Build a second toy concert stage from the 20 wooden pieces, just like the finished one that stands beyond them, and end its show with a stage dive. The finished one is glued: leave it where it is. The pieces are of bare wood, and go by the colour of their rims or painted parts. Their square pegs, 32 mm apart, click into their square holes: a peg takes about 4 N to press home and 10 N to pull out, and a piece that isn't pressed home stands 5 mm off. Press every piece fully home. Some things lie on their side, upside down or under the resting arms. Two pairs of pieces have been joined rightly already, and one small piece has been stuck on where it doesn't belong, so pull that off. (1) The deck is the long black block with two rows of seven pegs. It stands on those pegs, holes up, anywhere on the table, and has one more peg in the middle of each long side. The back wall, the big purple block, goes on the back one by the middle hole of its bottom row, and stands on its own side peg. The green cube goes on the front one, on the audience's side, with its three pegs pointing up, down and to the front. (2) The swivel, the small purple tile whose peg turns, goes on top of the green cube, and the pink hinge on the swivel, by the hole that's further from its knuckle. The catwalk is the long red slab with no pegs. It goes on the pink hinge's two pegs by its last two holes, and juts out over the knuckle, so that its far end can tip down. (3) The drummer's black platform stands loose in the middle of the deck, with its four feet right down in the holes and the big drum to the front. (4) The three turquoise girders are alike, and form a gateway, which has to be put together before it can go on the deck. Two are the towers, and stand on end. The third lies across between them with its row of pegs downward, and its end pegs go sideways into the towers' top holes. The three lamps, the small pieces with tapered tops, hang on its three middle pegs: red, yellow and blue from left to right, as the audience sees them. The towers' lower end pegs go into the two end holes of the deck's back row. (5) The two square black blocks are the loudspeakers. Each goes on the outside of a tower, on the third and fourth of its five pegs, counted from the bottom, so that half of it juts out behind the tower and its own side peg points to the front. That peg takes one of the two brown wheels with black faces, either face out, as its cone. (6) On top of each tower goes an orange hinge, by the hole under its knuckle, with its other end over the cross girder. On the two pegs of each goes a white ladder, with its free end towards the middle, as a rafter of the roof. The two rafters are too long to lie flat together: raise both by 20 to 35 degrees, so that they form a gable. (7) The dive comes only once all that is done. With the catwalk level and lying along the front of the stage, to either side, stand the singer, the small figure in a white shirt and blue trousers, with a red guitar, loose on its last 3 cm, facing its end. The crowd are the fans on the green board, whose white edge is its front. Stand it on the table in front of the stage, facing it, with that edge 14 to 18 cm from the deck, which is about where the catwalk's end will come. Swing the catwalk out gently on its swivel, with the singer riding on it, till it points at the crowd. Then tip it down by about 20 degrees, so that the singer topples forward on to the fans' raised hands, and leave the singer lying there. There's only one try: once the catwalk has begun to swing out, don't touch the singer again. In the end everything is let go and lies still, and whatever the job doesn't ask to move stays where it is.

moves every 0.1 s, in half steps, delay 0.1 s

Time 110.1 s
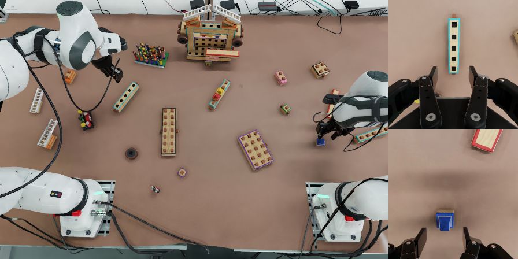C571 R638749327498597474600500493056e644590273 L410712380500600500585500448050e383591277

R498496498 L502500504
hold
hold
hold
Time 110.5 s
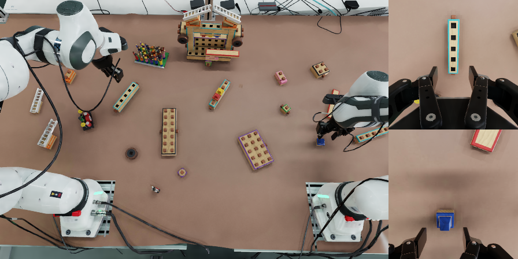C571 R638749327498597474600500493056e644590273 L410712381500600500585500448050e383591277

hold
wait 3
R500498496
R500500494
R500500494
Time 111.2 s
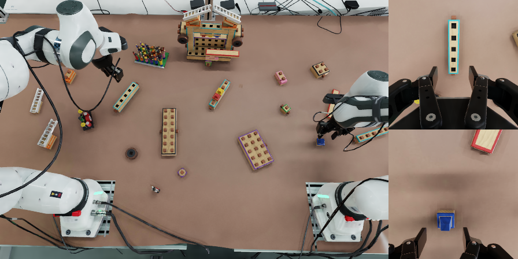C571 R638748328498597475600500493056e644590273 L410712381500600500585500448050e383591277

hold
R500518494
R500536490
R498552488
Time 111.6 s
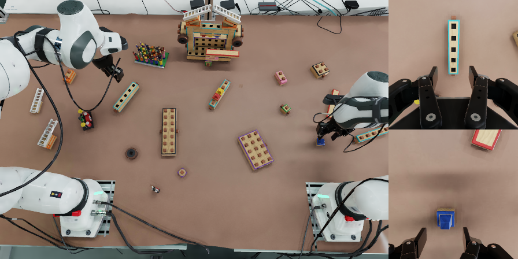C571 R638749326498597474600501493056e644590273 L411712381500600500585499448050e383591278

R498564488
R498566492
R498564496
R498552500
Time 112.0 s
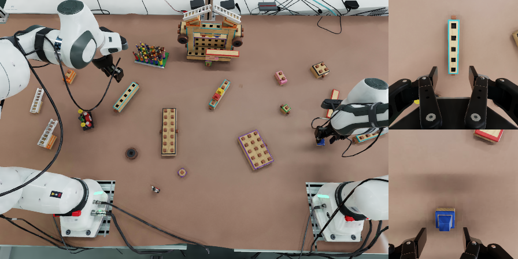C571 R638754324498597476600500493056e643591276 L411712381500600500585499448050e383591278

R500540504
R500530508
R498524510
R498522512
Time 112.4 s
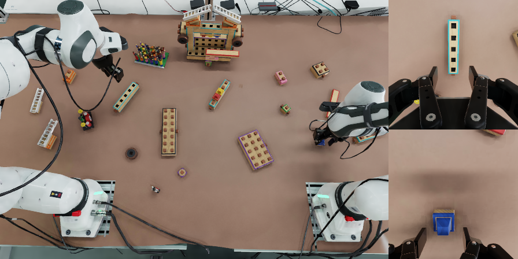C571 R638756323499597475600499493056e642591280 L411712381500600500585499448050e383591278

R498522512
R500522508
R502520504
R502518498
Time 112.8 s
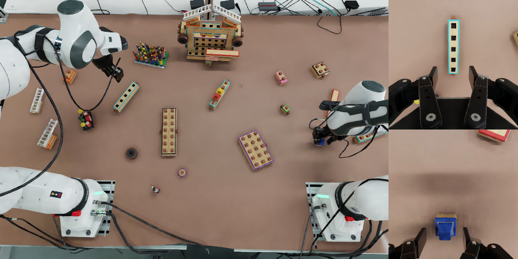C571 R637757325497597476600501493056e641592281 L411712381500600500585499448050e383591278

R502514496
R500508494
R498500496
R498496498
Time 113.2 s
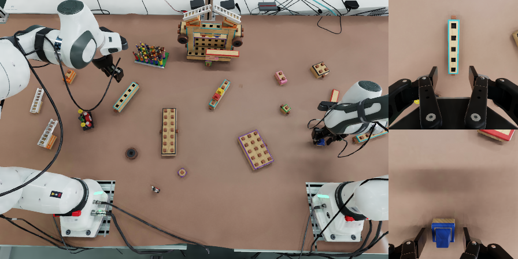C571 R638760324498597474600500493056e640593286 L411712381500600500585499448050e383591278

R498492500
R498492500
R498492500
R498492498
R498492498
R498492498
R498492498
R498494498502502500460
R500494496502502500460
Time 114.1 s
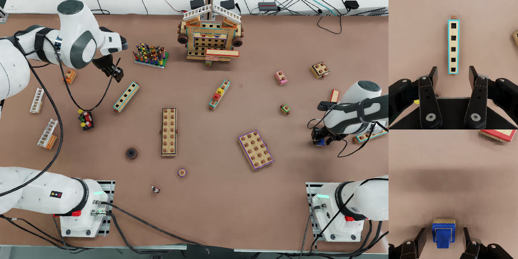C571 R638760325498597474600500493056e640593286 L411712381500600500585499448050e383591278

R500496494500502500460
R500498492500502500461
R500500492500502500470
R502500494500502500470
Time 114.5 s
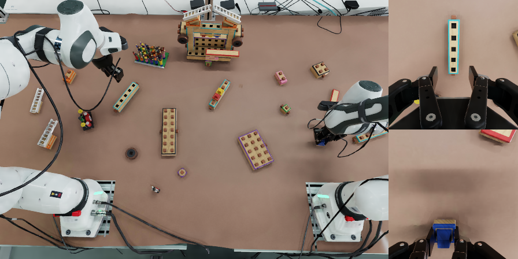C571 R638759325498597475600501493031e640592285 L410712381500600500585499448050e383591278

R502500498500502500470
hold
hold
hold
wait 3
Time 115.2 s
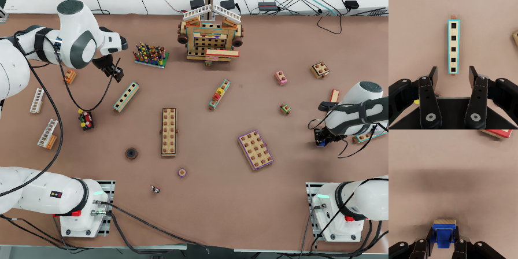C571 R638759324497597475600501492031e641592283 L410712381500600500585499448050e383591278

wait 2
R498472504
R496444504
R482402514
R470368524500502500490
R436374549502506500490
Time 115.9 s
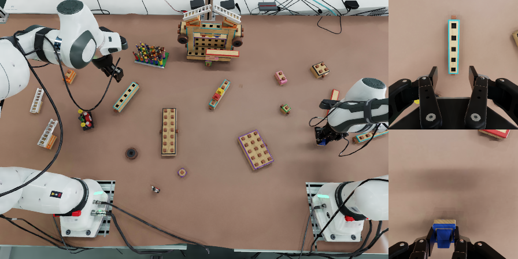C571 R634750325495596473599502490031e643591275 L410712381500600500585499448050e383591277

R407394567504508500490
R381436579502510500490
R359474583496512500490
R351502587492514500490
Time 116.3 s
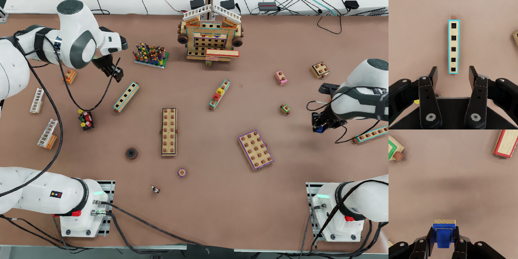C571 R619734335491597479599505484031e643590265 L410712381500600500585499448050e383591277

R351520593488516500490
R351532597486516500490
R351538601486516500490
R349538603486518500490
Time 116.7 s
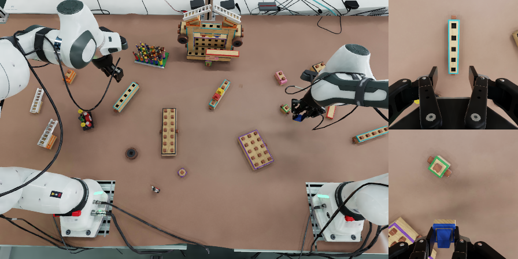C571 R597732348486597480596508475031e637591275 L410712381500600500585499448050e383591277

R347538603486518500490
R345536603486518500490
R345536601486518500490
R343538601488518502490
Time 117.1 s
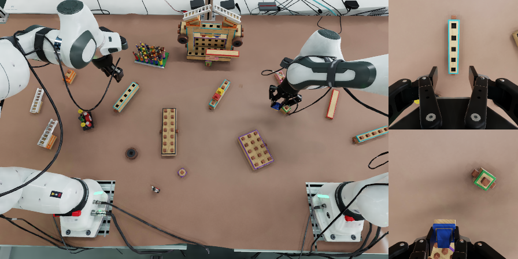C571 R578732360483596479593509466031e629595288 L410712381500600500585499448050e383591277

R343540601488518502490
R343542601488516502490
R343544601488516500490
R345548599488514500490
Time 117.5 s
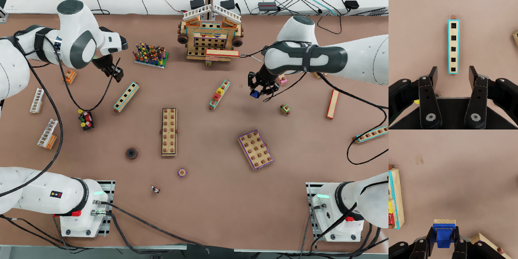C571 R556731373478595479589511456031e621602301 L411712381500600500585499448050e383591277

R347550597488512500490
R365564585488510500490
R381578575490508500490
R420596553492506498490
